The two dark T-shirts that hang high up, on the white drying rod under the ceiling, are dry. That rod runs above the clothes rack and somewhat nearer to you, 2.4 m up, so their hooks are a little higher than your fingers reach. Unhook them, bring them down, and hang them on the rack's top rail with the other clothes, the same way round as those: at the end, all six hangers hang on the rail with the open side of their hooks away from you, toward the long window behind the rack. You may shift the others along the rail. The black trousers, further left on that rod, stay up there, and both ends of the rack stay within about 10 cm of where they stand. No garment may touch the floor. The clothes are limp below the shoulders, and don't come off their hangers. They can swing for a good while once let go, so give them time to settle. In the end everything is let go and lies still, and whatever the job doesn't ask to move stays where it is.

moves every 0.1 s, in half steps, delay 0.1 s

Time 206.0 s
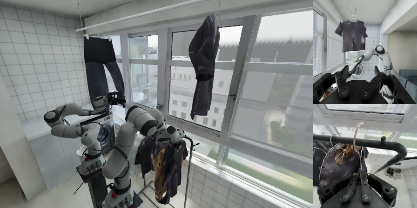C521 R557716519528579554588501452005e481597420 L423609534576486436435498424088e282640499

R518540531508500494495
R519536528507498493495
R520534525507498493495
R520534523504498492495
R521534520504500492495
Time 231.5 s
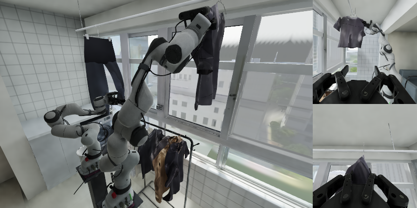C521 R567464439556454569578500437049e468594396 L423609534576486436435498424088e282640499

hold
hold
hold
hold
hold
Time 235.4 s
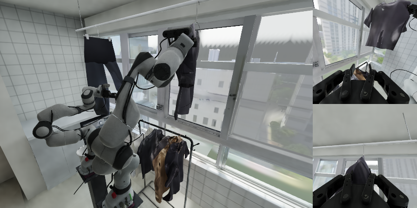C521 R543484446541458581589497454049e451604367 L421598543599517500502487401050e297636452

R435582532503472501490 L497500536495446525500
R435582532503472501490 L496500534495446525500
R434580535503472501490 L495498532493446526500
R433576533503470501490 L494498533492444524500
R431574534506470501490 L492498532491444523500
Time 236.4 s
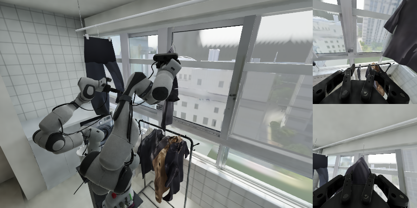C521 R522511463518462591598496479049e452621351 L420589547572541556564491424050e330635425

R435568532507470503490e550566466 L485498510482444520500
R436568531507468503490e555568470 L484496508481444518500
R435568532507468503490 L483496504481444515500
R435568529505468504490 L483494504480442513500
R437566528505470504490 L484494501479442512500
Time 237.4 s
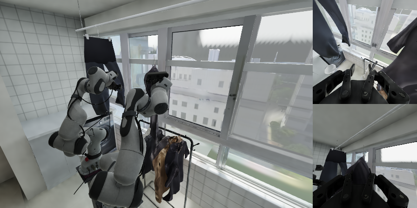C521 R498538480490466594599495509049e464638344 L415580536515559579599493487050e368635421

R442566529504470507490 L488482496472444502500
R444566528504470507490 L489480495472444502500
R445564530504470507490 L488478493472446502500
R444564528504470507490 L488476493474446501500
R444562528504470507490 L487472492474446501500
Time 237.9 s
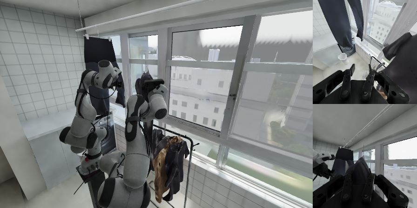C521 R489550487478468592598495521049e472644344 L413576529491566575598492518050e381629426

R444562528504470507490 L489472491473446499500
R444562528504470507490e556544515 L488470489473446499500
R442562529504470507490e554540516 L488466489473446499500
R444560528504470507490 L488464489473446499500
R442560529503470508490 L487462487474446498500
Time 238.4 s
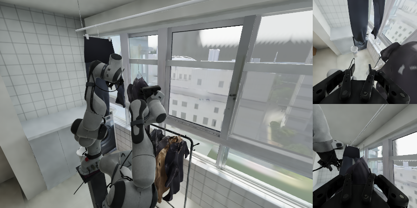C521 R477565496464470588593495536049e481649346 L411571520466573559584496554050e393620439

R442558529503470508490 L489468502479462497500
R441556528504470509490 L490476517483480497500
R443556526506470508490e559532530 L491484526485492496500
R443556526506470508490e555528531 L490492524485498496500
R444554528504472509490 L490498524488500496500
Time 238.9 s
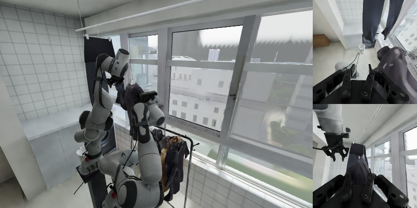C521 R467576503454471584588496547049e488652350 L411568517457576550574498567050e399613450

R441554528503472508490 L491500526489500498500
R441552528503472508490 L492502527489500498500
R441550528504472509490e554516541 L495502521492498498500
R446546527504478509490e550516541 L496502512
R452538522504484509490
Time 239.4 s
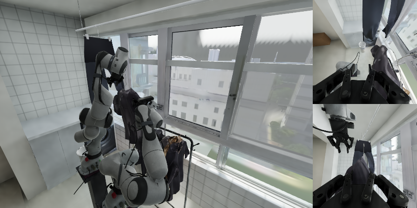C521 R456591512443472577581497559049e496653356 L409567521459579545574501567050e398609454

R460530520504490509490 L502500496
R473516511504492509490 L503502493
R478510507504492509490e516500516 L503502493
R482504502505492511490e508496509 L501504497
R488504503504492509490 L499504498
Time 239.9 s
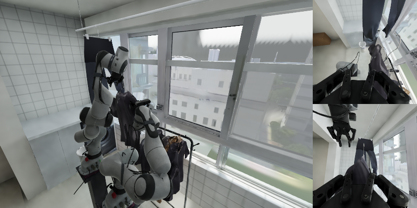C521 R450597515442472576580497560049e501654361 L410567520458579545574500567050e398609455

R486504505503492508490 L499504498
R485504506502492506490 L499504498
R486502507502492506490e499480506 L497504499
R484502508503492508490e496476505 L498504501
R484502508503492508490 L498504501
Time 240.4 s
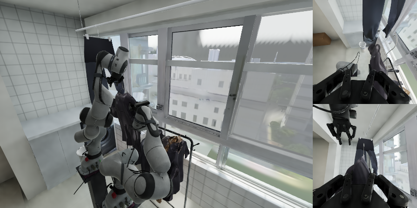C521 R448600516442472576580497560049e501652361 L410567520458579545574501567050e398609454

R489494505502492506490
R493486500504492507490e497484502
R496480498504492507490
R497476495506492508490
R498474494506492508490 L499496503
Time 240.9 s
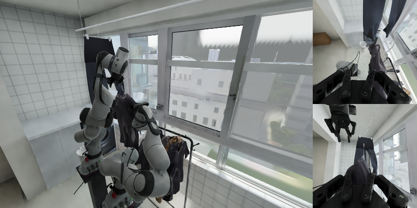C521 R447603518442473577580497560049e501650361 L410568520458579545573501568050e398609454

R498474494504492509490 L499496503
R499476496504492507490
R501484497503494505490 L502498503
R500494500 L502498503
hold
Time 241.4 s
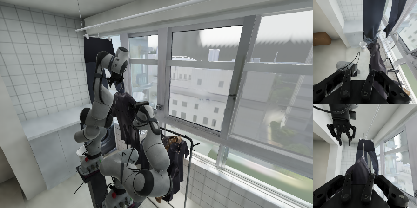C521 R447599517441469574578499562049e500649361 L410568520458579545573500568050e398609454

hold
hold
hold
hold
hold
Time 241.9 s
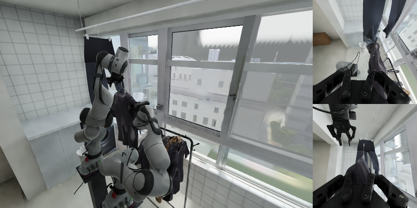C521 R447600518440469574578499563049e500649361 L410567520458579545573500568050e398609454

hold
hold
hold
hold
hold
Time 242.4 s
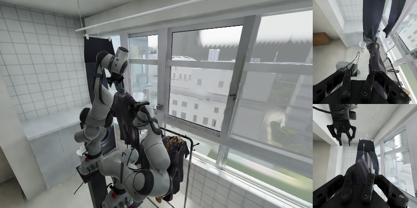C521 R447600518440469574578499563049e500649361 L410567520458579545574500568050e398609454

hold
hold
hold
hold
hold
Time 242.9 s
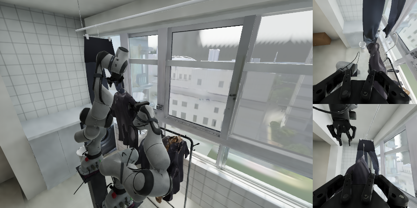C521 R447600518440469574578499563048e500649361 L410567520458579545574500568050e398609454

hold
hold
hold
hold
hold
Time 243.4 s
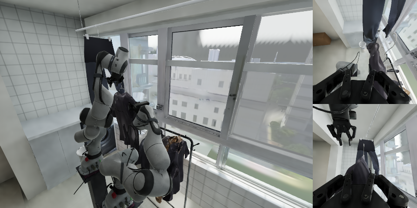C521 R447600518440469574578499563049e500649361 L410567520458579545574500567050e398609454

hold
hold
hold
hold
hold
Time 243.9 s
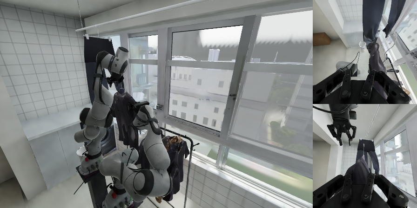C521 R447600518440469574578499563049e500649361 L410567520458579545574500567050e398609454

hold
hold
hold
hold
hold
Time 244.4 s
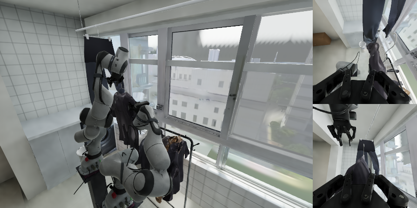C521 R447600517440468574578499563048e501649361 L410567520458579545574500567050e398609454

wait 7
L516502520498502501500
L534506540
L548508557497504499500
L555508567498504497500
L556506568
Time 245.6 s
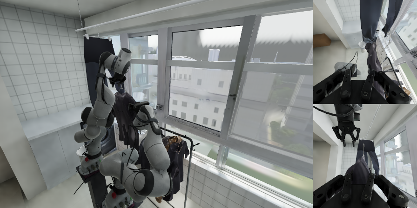C521 R447600517440469574578499563049e501649361 L414569525458579545575502566050e400609457

L559504566499504496500
L557506563498504494500
L555508564500504493500
L539518558500502493500
L526524550501502494500
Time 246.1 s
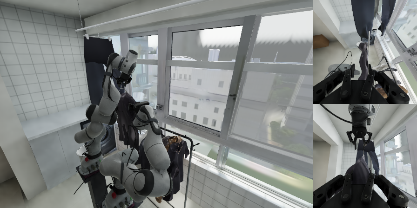C521 R447600517440469574578499563048e501649361 L424572539459580545577504564050e404608463

L517522532
L505528521
L499532513
L497534507
L496534501
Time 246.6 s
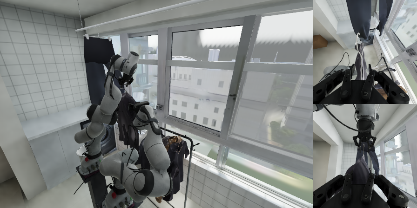C521 R447600517440469574578499563048e501649361 L425576547460580545578504562050e405608464

L495526496502498496500
L494524494504498495500
L494522494504498495500
L494520494
L495520496
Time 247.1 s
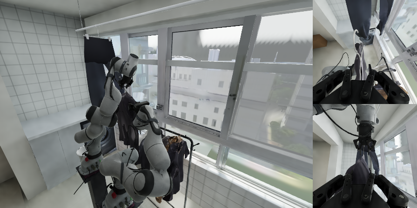C521 R447600517440469574578499563048e501649361 L424579548461580545578504563050e405610460

L495520496
L498516494
L500512493
L500508490
L502506489
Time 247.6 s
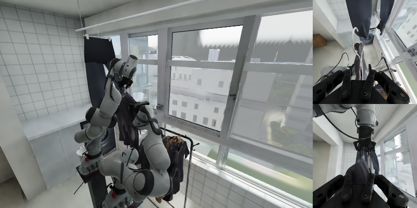C521 R447600517440469574578499563048e501649361 L423581549461581544578503563050e405612458

L502504489503500498460
L502504489503500498460
L503504491503500498460
L503504493502498499463
L501502497501498497473
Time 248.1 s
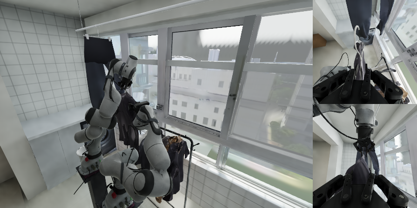C521 R447600517440469574578499563048e501649361 L423582548461580545578502563022e405612457

L501502502499498498483
L499500503499498498493
L501500502500500500495
L501498502500500500495
L501498502500500500495
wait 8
R499498498500500500540
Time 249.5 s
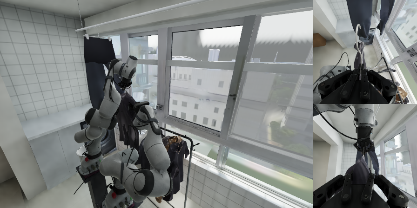C521 R447600517440469574578499563049e501649361 L423582548461580545577502563005e405613456

R499498498500500500540
R499498498500500500540
R498500501499500498532
R497504502499500498522
R496506505496500498512
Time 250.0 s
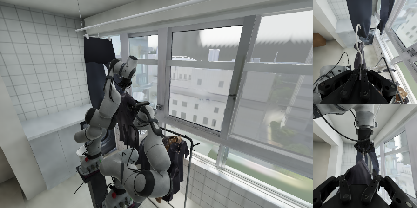C521 R447599517441467574578499563081e501650361 L423582548461580545578502563005e405613456

R496506505
R496506505
R496506505
R498506504
R498506504
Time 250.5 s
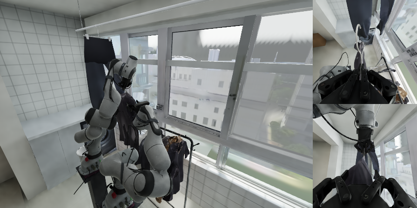C521 R447599517440468574578499563089e501650361 L423582548462580545578502563005e405613456

R501504502
hold
R504500499
R523498477
R537498455
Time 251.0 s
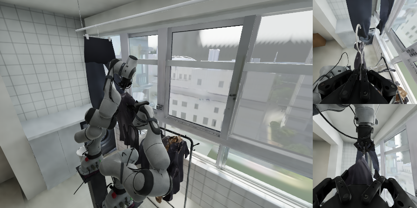C521 R446600517440470574578499563089e499649360 L423582548462580545578502563005e404613456

R554502437
R561508425e362508400
R559510419e355510407 L502498496
R557510420 L506496494500504500495
R558510425 L510494486500508500495
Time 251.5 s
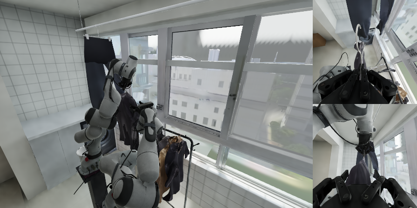C521 R456599506440470574578499563089e480649347 L423582548462580546578501563005e404612456

R556506429501502502500e384508457 L514490481500512500495
R556500429504502502500e387506468 L521488474500520500495
R559496426503506501500 L527486465497526499495
R564496430499510498500 L532484459497532499495
R567492431499512498500e395490491 L535480455497536499495
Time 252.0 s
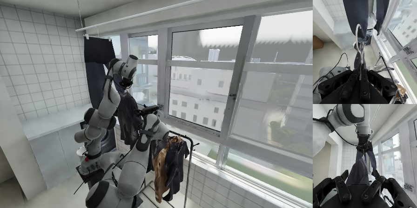C521 R468601492443473578581500559089e454649338 L428579544465579550583501556005e403612455

R570490431499512498500e400484498 L537478451497542499495
R572490432498514497500 L540476449499546498495
R575492435497516495500 L545472445500552500495
R575490435497516495500e427476513 L550470442500554500495
R572490435497516495500e435474515 L551470444500558500495
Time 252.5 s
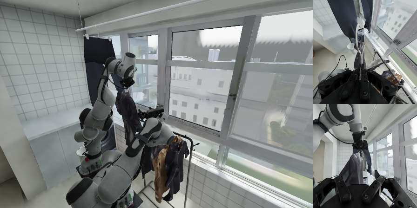C521 R480601480451478584586501551089e436647338 L436575535478579558594501534005e397611450

R573490434497516495500 L552472445500558500495
R573492434497516495500 L549474448500560500495
R573490434497514495500 L547478451500560500495
R554488451501508494500e481478511 L544480454500560500495
R533486470505504497500e490478509 L541484458500560500495
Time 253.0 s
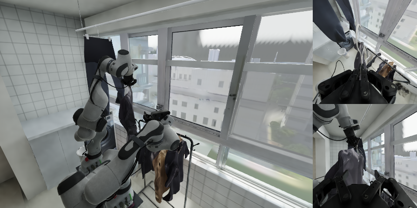C521 R491602470459484590591502542089e426644340 L445570525496578563600501504005e389610446

R517488486 L538492463499560498495
R508490494505500497500 L535500467499560498495
R507486496508498497500 L529512471499556498495
R506482494509500496500 L525522473502554499495
R504482492509500496500e501488504 L520534479502548499495
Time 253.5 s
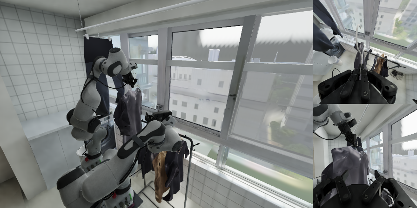C521 R494602468461486591591503540089e424642342 L453568518518577561596501471005e381609443

R503484493508498497500e499488506 L515544480502544499495
R502488496507498500500 L509556484502536499495
R503494501 L503564486503532498495
L498574489503526498495e443552440
L494580492505524497495e444556439
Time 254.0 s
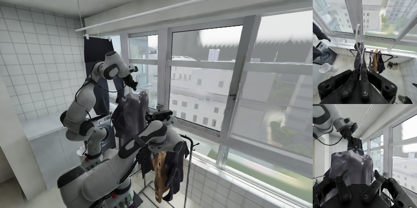C521 R495600467460483590591500541089e424640342 L458575515531578554586500449005e372611438

L491590494505518497495
L488596496505516497495
L484602498505510497495
Re491494504 L484606501505506497495
Re491494504 L484608501505504497495
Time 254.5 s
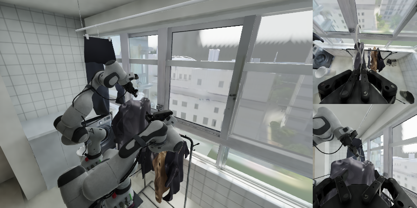C521 R495600467460482590591500541089e424640342 L459589515535579550581500442005e365618430

L485608503505504497495
L485608503505506497495
L485606503505506497495
L485606506505506497495
L485604506507506496495e453574462
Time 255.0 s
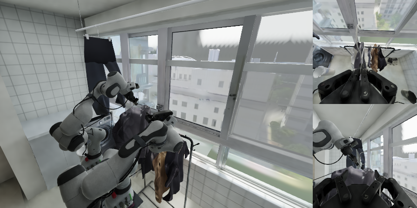C521 R495600467460482590591500541089e424639343 L459608515535580549581501441005e361628423

L484602508507506496495e450570466
L484602508506508494495
L482602510504508495495
L482600512504508495495
L484598516504508495495
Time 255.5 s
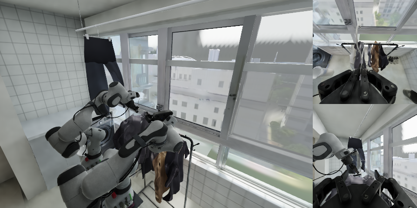C521 R495600467460482590591500541089e424639343 L459628516536580548579501439005e354636420

L486596519505508497495e448546487
L487596523505508497495e447536493
L490594524504508495495
L492594524502508496495
L495592528502508496495
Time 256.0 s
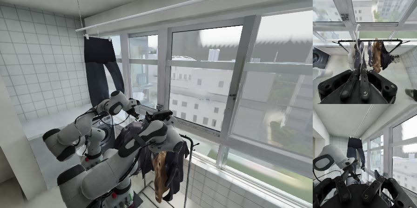C521 R494600467460482590591500541089e423639343 L460644519536580547578501437005e350639418

L498590533502508496495e471508500
L500588536502508496495e476498504
L504582534501508497495
L504574531499508498495
L503562527499508498495
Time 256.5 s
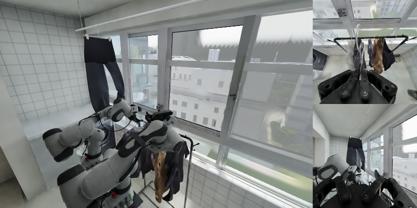C521 R494600467460482590591500541089e423639343 L461660524537581546577501436005e348639419

L501540519499508498495
L500532517499506498495
L500526517501506497495
L501526519501506497495
L499524520
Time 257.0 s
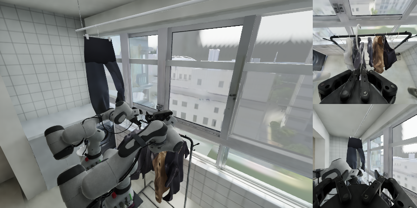C521 R494600467460482590591500541089e423639343 L464669526537582544575501434005e349635420

L496522519
L496518519
L497518521
L496516522
L493512522
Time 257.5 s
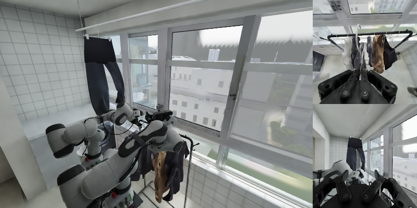C521 R494600467460482590591500541089e423639343 L465672527538582543575500433005e350633421

L492506520
L490502517
L491500516
L491500516
L491500516
